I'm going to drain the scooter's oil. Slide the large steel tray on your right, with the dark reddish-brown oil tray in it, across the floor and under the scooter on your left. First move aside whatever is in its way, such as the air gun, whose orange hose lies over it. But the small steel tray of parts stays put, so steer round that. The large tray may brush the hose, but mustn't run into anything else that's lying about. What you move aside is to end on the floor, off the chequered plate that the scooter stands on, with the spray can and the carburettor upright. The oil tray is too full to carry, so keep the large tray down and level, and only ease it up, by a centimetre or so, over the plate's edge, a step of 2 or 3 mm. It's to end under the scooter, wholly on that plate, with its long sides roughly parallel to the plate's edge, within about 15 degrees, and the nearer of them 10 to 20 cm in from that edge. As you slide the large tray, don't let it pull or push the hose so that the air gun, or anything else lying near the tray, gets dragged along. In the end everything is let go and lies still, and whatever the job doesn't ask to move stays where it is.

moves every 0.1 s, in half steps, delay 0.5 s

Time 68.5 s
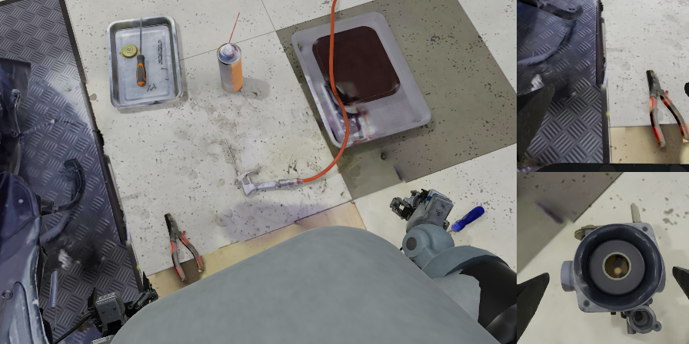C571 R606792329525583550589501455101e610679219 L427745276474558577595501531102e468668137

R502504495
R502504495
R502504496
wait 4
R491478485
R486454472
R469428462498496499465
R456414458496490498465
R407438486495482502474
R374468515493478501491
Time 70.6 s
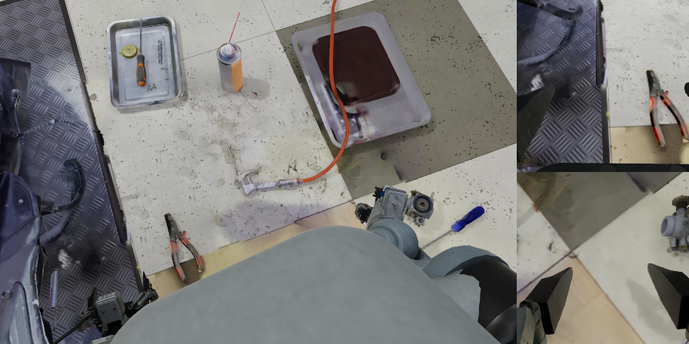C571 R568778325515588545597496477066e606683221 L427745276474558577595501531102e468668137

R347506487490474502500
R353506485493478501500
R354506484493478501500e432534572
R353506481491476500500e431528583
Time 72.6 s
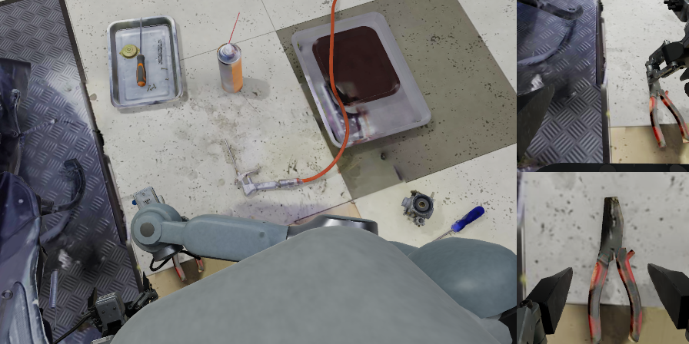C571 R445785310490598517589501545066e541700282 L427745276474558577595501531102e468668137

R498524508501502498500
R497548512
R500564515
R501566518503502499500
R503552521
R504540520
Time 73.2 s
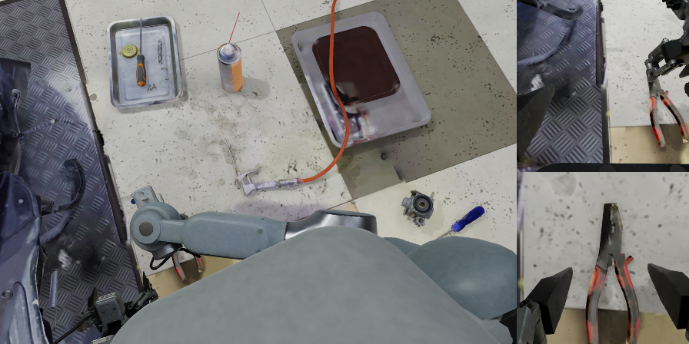C571 R445785311490598517589501546066e540699285 L427745276474558577595501531102e468668137

R502520514503498497460e474460556
R506506520506496496460
R500500509503498499460
R499500502500500500463
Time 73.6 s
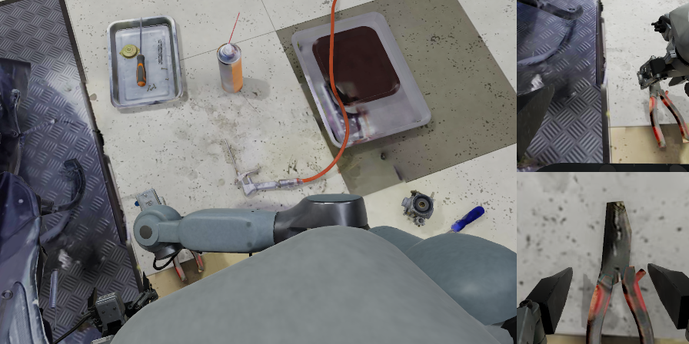C571 R443797313490598517590502544066e536695291 L427745276474558577595501531102e468668137

R499500502500500500473
R499500502500500500473
R499484502500500500473
R499468502
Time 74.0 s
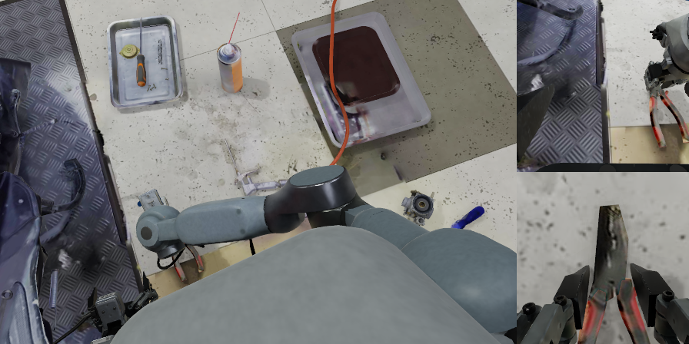C571 R444801315491598518590500544032e532689300 L427745276474558577595501531102e468668137

R495442502
R490426498
R487450499
R488480497
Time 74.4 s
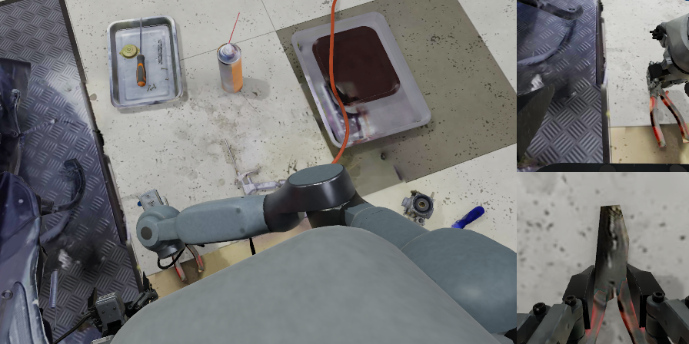C571 R444801315491598518590500545027e532688301 L427745276474558577595501531102e468668137

R495496496
R496496498
R496496498
R496496498
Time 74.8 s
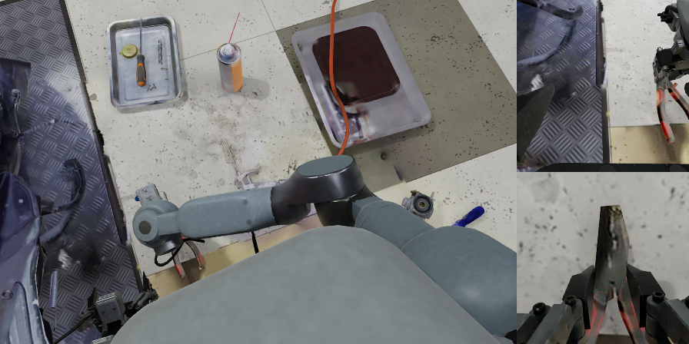C571 R445792315492598519590499544027e536687304 L427745276474558577595501531102e468668137

R496496498
R496496498
R498498499
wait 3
R523498493500510500490
R548498487500520500490
R581504471498528499490
R596504463498534499490
R615502456497542501490
R625500454499546502490
R633500451497548501490
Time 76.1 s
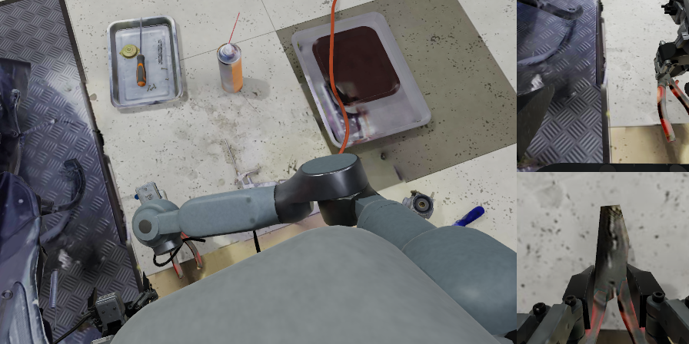C571 R447790315492598520592500540027e539687304 L427745276474558577595501531102e468668137

R629500449497548501490
R628498451497548501490
R630500452497548501490
R634500453499548502490e609496440
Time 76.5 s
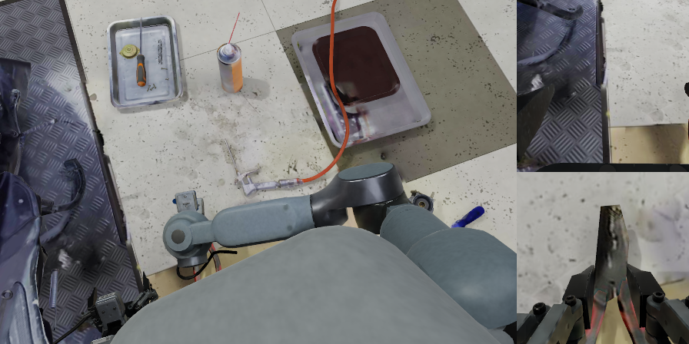C571 R468790310498598521599499513027e556692302 L427745276474558577595501531102e468668137

R634500453500548500490e609490429
R633500449497548501490
R633500451497548501490
R635500456498548499490e598468406
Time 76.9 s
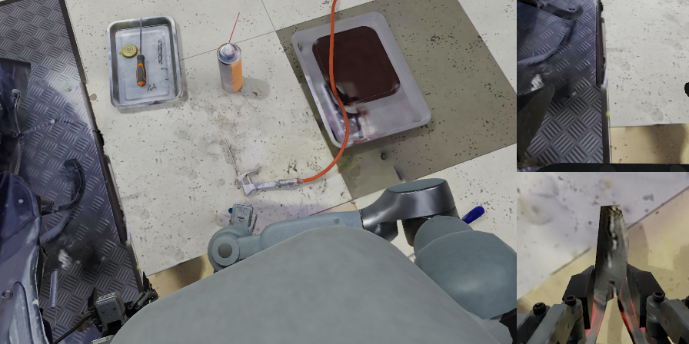C571 R499790301506598520596500472027e580692293 L427745276474558577595501531102e468668137

R631500454498548499490e593466388
R623502453498546499490
R615500460498542499490
R596508469498536499490
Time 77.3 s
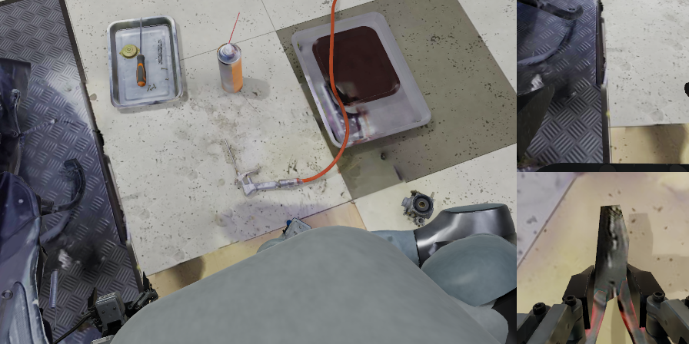C571 R523790294511598518583501444027e599689282 L427745276474558577595501531102e468668137

R586518471498532499490
R553536480498520499490e502496419
R531550486499510497490e480518429
R513544491499506497490
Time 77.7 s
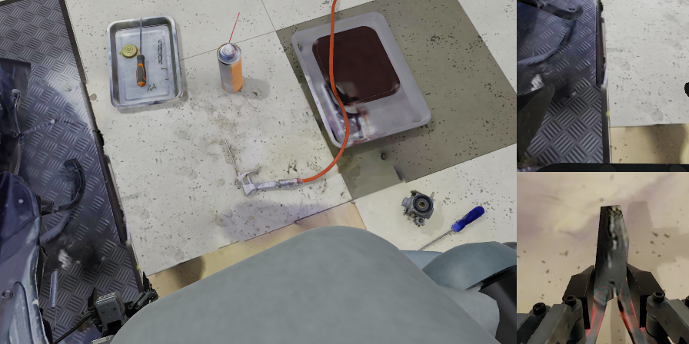C571 R548790287516598513560501420027e616682265 L427745276474558577595501531102e468668137

R514532493
R508516497e486510469
R503506499e489506471
R506504492498502499530
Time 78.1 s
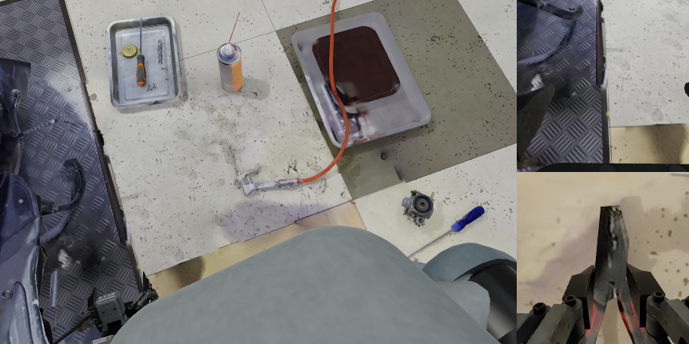C571 R560795283517598510545501411027e620679249 L427745276474558577595501531102e468668137

R507506494498500499530
R504506495498500499526e490504473
R505504494498500499509e490504473
R507504490
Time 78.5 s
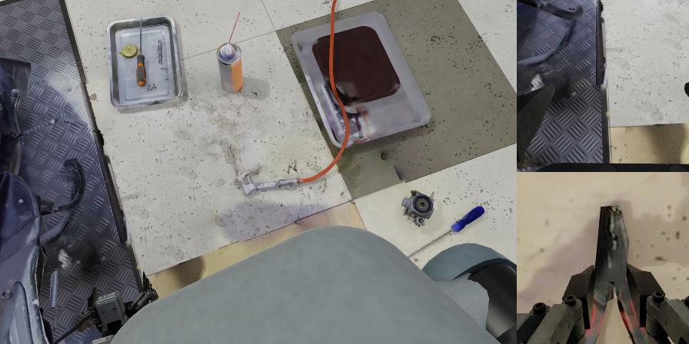C571 R561800283518598510544501410027e617682243 L427745276474558577595501531102e468668137

R508502493
R505502494
R505502494
R505502494
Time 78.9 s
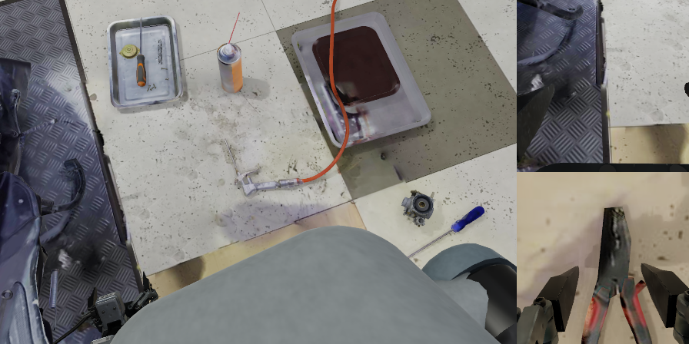C571 R560800283518598510544501410055e615682240 L427745276474558577595501531102e468668137

R505502494
R504502495
R503502497
R503502497
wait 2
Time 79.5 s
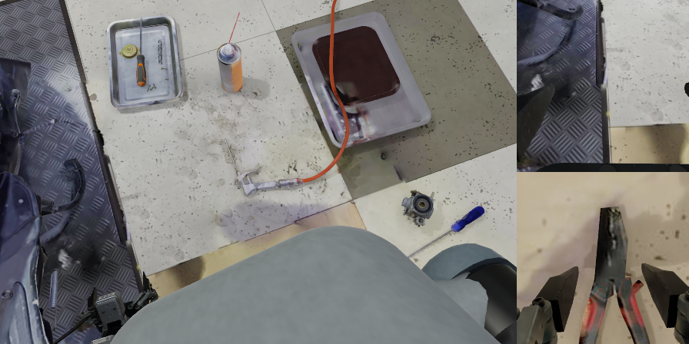C571 R561800282518598509544500410056e615682238 L427745276474558577595501531102e468668137

hold
hold
R495476498
R491452496
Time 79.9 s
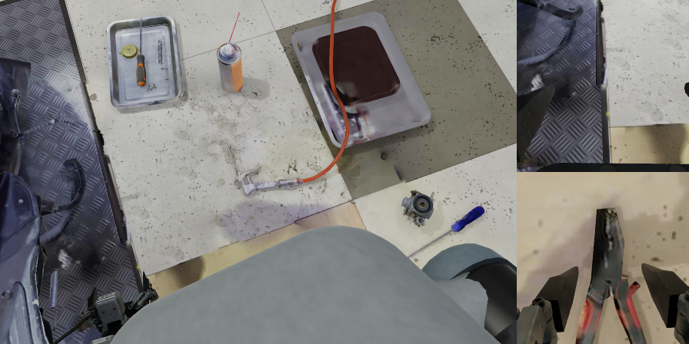C571 R561800282518598509544500410056e615682238 L427745276474558577595501531102e468668137

R467436515501504503496e486502467
R450434532501508507500e467520461
R427456568499514511500
R419478599499516511500
R409488623501516512500e402576541
R412490620500516509500e392570543
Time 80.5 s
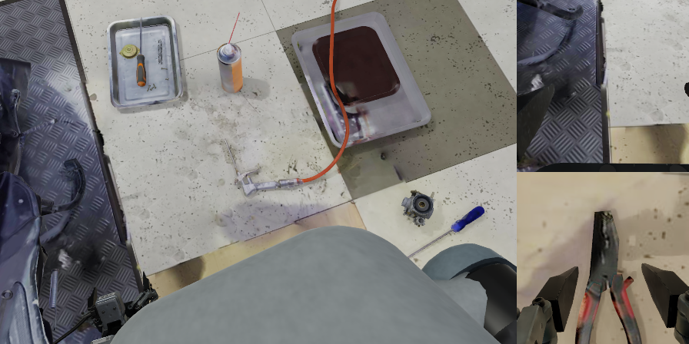C571 R561795282519598508544499410056e615682238 L427745276474558577595501531102e468668137

R412492616500518509500
R413490618500516509500
R416490611498514510500
R418490608499514511500
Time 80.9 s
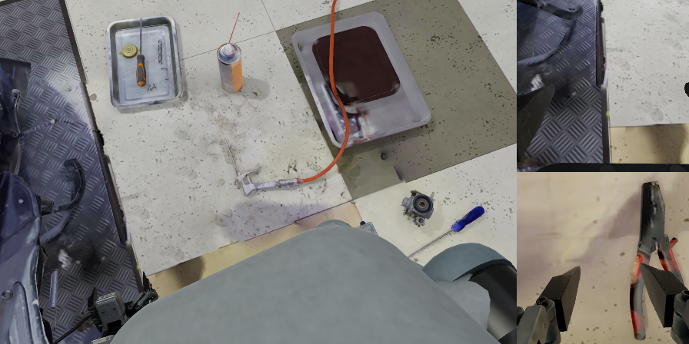C571 R547787295514599505536500407053e605690239 L427745276474558577595501531102e468668137

R427492596500512509500
R434492586499512506500
R444492574498512505500
R448492566498510505500e459494569
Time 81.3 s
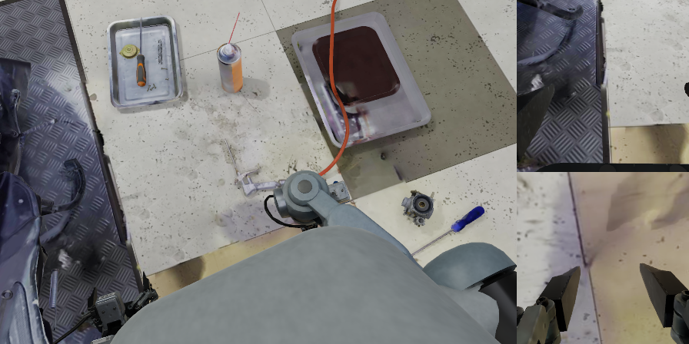C571 R529786316508600502525500403053e586701251 L427745276474558577595501531102e468668137

R460494554498508504500e474490561
R469494548501504503500
R482498525
R490498508
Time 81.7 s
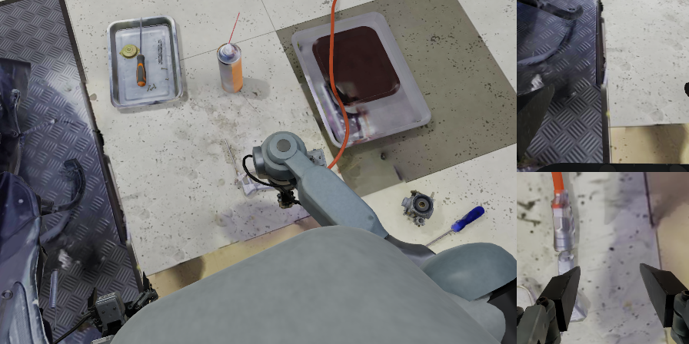C571 R515785334503600501517501401053e571704265 L427745276474558577595501531102e468668137

R497498503
R497496503
R497498503
R497498503
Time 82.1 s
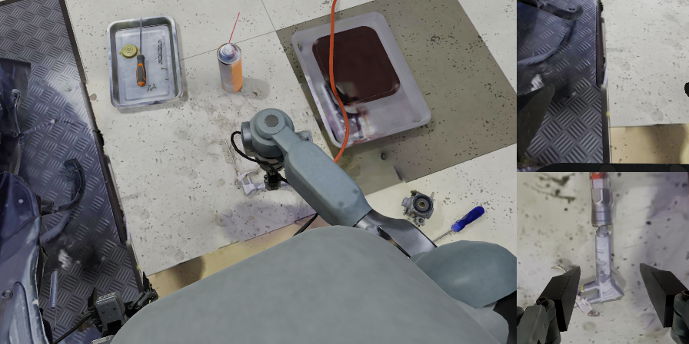C571 R508784344500600500512500401053e565703275 L427745276474558577595501531102e468668137

R497498503
R497496503
R497496503
R497496503
R497498503
R497498503
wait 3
R500524500
R500552500
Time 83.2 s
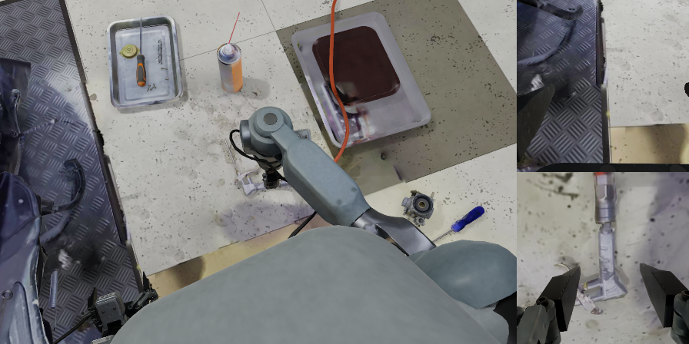C571 R508784344500600500512500401053e564703276 L427745276474558577595501531102e468668137

R502568495
R504570495
R503556497e497496516
R503544497e504494520
R507524503499500497460
R504512500499500497460
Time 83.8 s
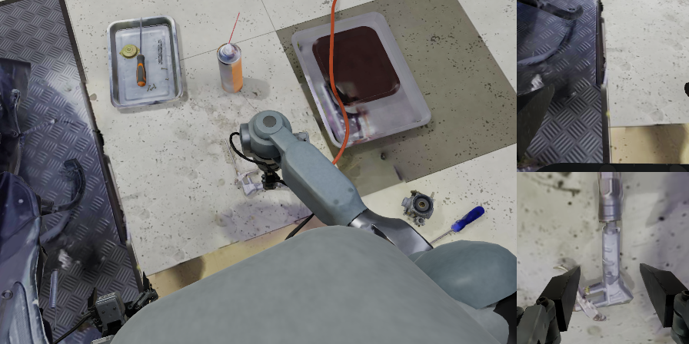C571 R507792345499600501512501401053e563703276 L427745276474558577595501531102e468668137

R502502501501500498460
R501500498500500500476
R500500500500500500480
R500500500500500500480
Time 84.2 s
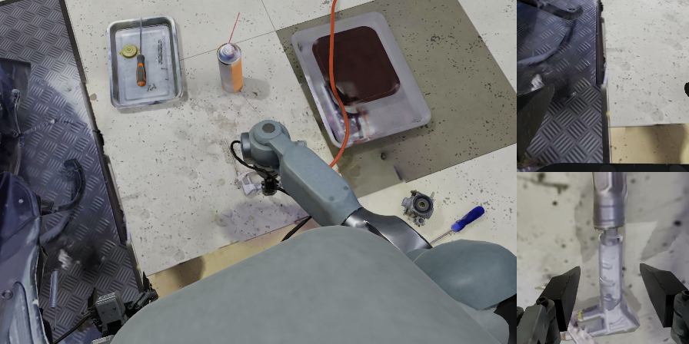C571 R507800345499600500512500401047e562703277 L427745276474558577595501531102e468668137

R501484498500500500480
R501468498
R498446504e532494512
R498432504e536492517
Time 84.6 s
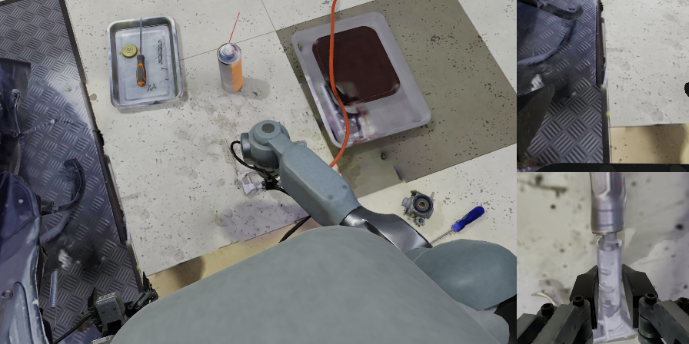C571 R507801345500600500512500401020e562703278 L427745276474558577595501531102e468668137

R497454507
R492480507
R499496502
hold
hold
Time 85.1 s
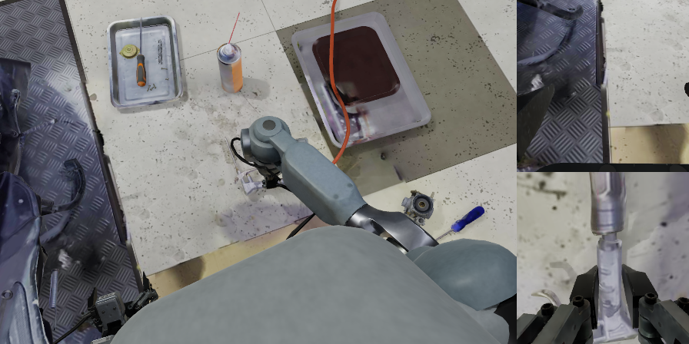C571 R508794344500600499511499401020e565702279 L427745276474558577595501531102e468668137

hold
R516476503503496499490
R533458504503492497490
R553436509504486495490
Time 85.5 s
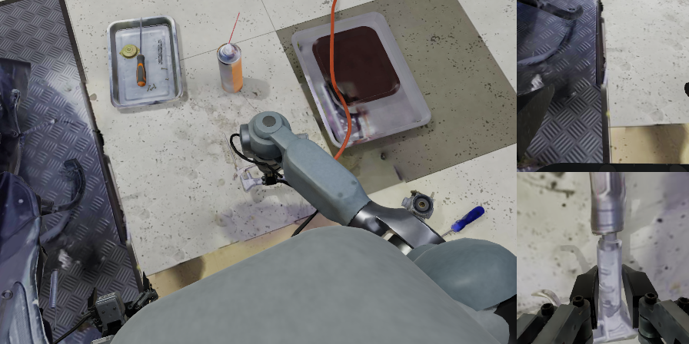C571 R507790345500600500512500401020e567702280 L427745276474558577595501531102e468668137

R565424508503482497490
R591422513506480496490
R610424515507478494490
R628444514508476493490
R632462514505476494490
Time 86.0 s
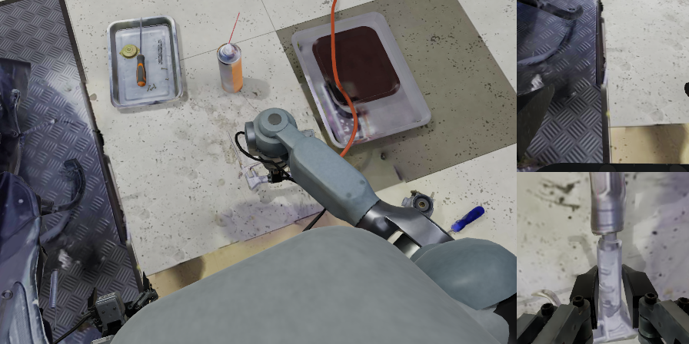C571 R512785345501600500515500401020e573700281 L427745276474558577595501531102e468668137

R638484510503478493490
R640494516505478494490e606416485
R642498512505478494490e602404485
R648498513506478492490
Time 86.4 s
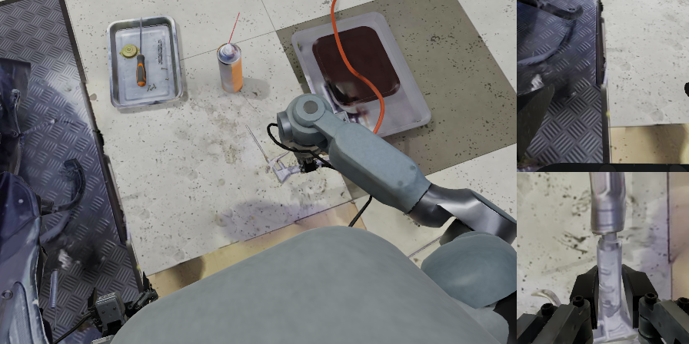C571 R532770348504600504529502404020e596690286 L427745276474558577595501531102e468668137

R643500508503480493490
R645500509503480493490
R649502511503480493490
R652502510504480491490
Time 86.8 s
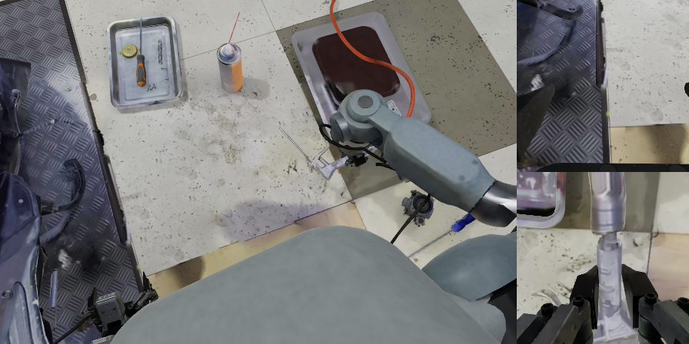C571 R560767351507599508545504411020e616675283 L427745276474558577595501531102e468668137

R654502509504480491490
R653502506502480492490
R657500508502480490490e518426499
R657500508502480490490e512444499
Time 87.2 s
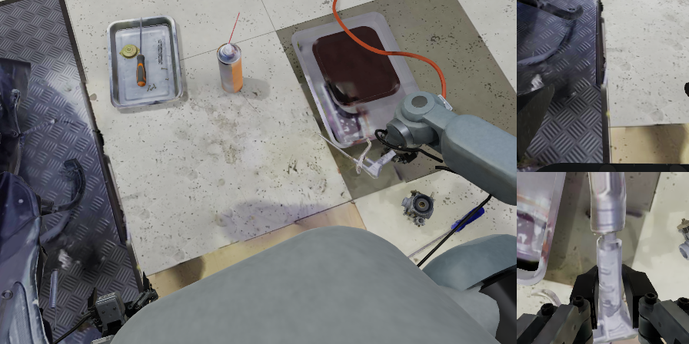C571 R587766354508599513560506420020e631656279 L427745276474558577595501531102e468668137

R657502508502480490490
R661502510502480490490
R650526509504482491490
R642548508504484491490
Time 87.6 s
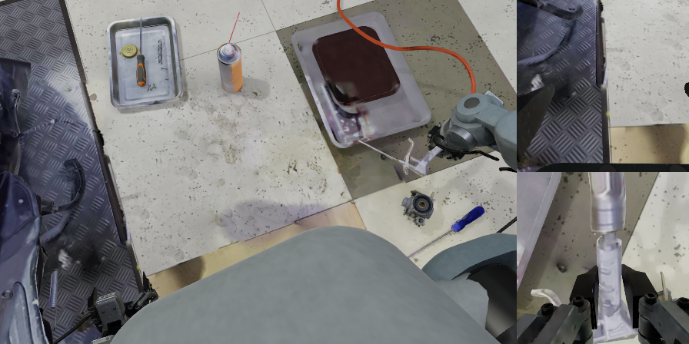C571 R616766357509598518572506431020e638637279 L427745276474558577595501531102e468668137

R602574503503484493490
R569590507505488494490
R533588511503490497490
R517580510503492497490
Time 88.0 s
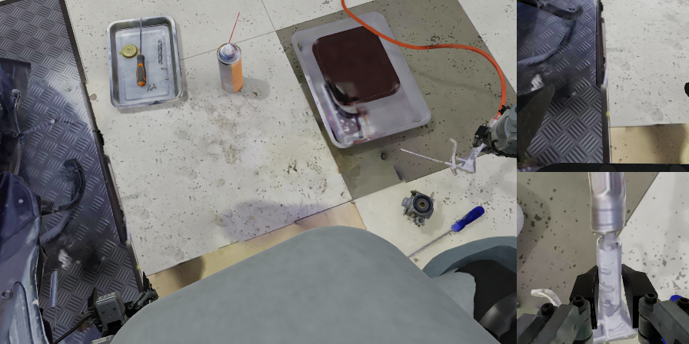C571 R648768360511597524584503447020e639633279 L427745276474558577595501531102e468668137

R510564511503494497490
R508558506
R508538506
R507528503
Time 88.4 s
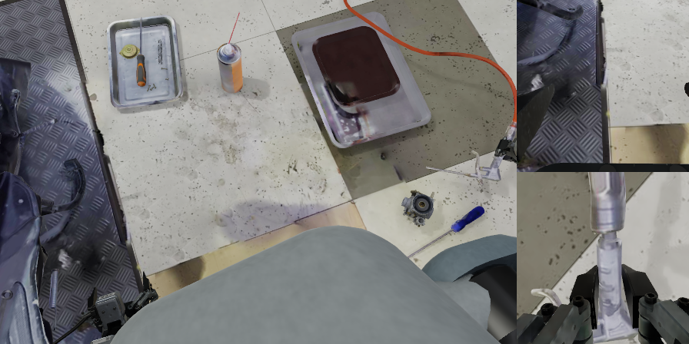C571 R661783359512596526590501457020e636647277 L427745276474558577595501531102e468668137

R508514502
R507504499
R505502498500500500530
R505504498500500500530
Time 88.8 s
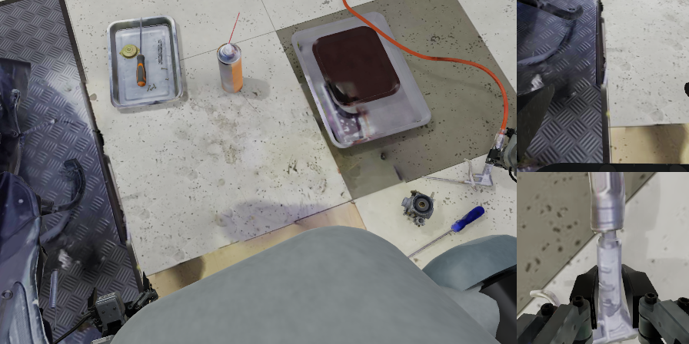C571 R662797361511595528592500461020e629661279 L427745276474558577595501531102e468668137

R505502498501500498526
R503502499501500498509e502494505
Re502494505
hold
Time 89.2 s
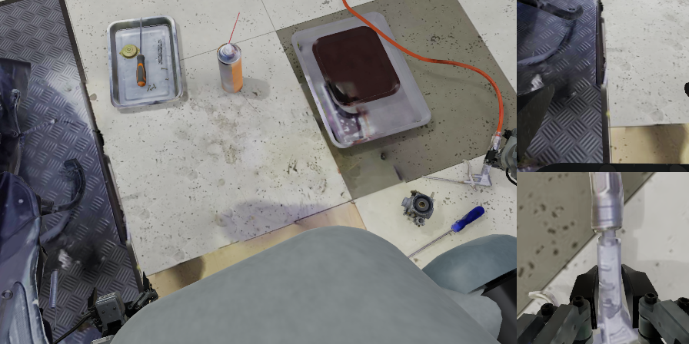C571 R662799361512595528592500461021e627665280 L427745276474558577595501531102e468668137

hold
hold
R499474493
R496448485
